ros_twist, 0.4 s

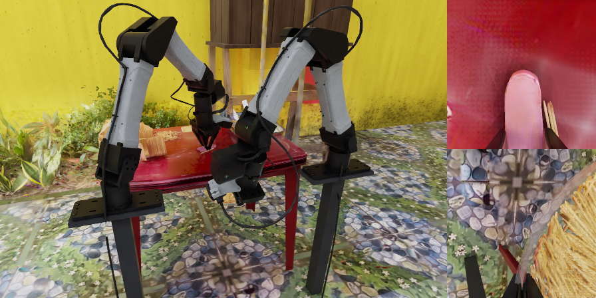R -3 -1 -45, 37 3 -93, 93 8 37, 3. L 278 25 15, 15 -8 -99, -94 -32 -11, 22. Camera -598 231 395, 88 -27 -40, -29 -96 0

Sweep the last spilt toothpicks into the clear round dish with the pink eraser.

right_twist: {linear: {x: 0.001, y: 0.000, z: 0.000}, angular: {x: 0.00, y: -0.01, z: 0.00}}
right_gripper: {position: 0.000}
left_twist: {linear: {x: -0.092, y: -0.023, z: 0.003}, angular: {x: 0.00, y: 0.00, z: -0.31}}
left_gripper: {position: 0.015}
